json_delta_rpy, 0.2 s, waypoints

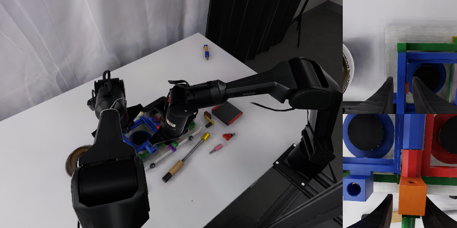R 298 9 85, 16 4 -99, 3 -100 -3, 34. L 401 123 108, 15 -2 -99, 4 -100 3, 23. Camera 0 227 697, 49 -37 -79, -60 -80 0

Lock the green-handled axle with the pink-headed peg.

{"right": {"position": {"x": -17.0, "y": -2.4, "z": 25.2}, "rotation": {"roll": -1.6, "pitch": 0.2, "yaw": 3.3}, "grip": 0.36}, "left": {"position": {"x": 0.1, "y": 0.0, "z": 0.1}, "grip": 0.22}}
